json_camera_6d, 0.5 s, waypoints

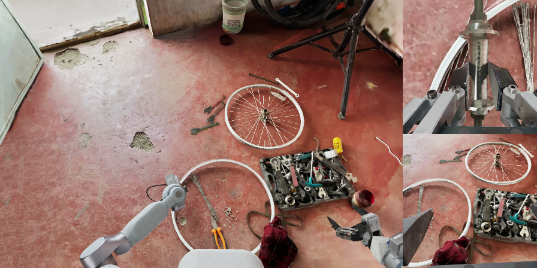R 480 269 997, -30 -38 87, 93 -33 18, 101. L -108 293 1469, 1 14 99, 93 -35 4, 20. Camera 1524, 0 -49 -87
{"right": {"position": [0.480, 0.269, 0.997], "rotation": [-0.219, -0.863, -0.455, 0.928, -0.328, 0.177], "gripper": 0.101}, "left": {"position": [-0.108, 0.293, 1.469], "rotation": [-0.356, -0.925, 0.131, 0.934, -0.354, 0.041], "gripper": 0.020}}

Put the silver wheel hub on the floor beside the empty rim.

{"right": {"position": [0.480, 0.269, 0.997], "rotation": [-0.219, -0.863, -0.455, 0.928, -0.328, 0.177], "gripper": 0.101}, "left": {"position": [-0.254, 0.297, 1.486], "rotation": [-0.316, -0.940, 0.127, 0.943, -0.296, 0.152], "gripper": 0.000}}
